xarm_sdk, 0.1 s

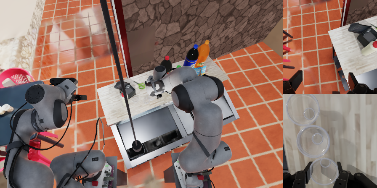R 552 -152 29, 1 0 -100, 96 27 1, 50. L 345 361 391, 45 1 -89, -2 -100 -2, 88. Camera -99 -12 1135, 52 -1 -85, -5 -100 -2
right.set_servo_cartesian([552.3, -152.0, 28.5, 179.6, 0.2, 105.4])
right.set_gripper_position(485)
left.set_servo_cartesian([345.4, 361.4, 391.0, -178.6, -27.0, -1.9])
left.set_gripper_position(850)

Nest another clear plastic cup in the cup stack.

right.set_servo_cartesian([551.8, -154.9, 30.7, 179.9, 0.2, 105.3])
right.set_gripper_position(482)
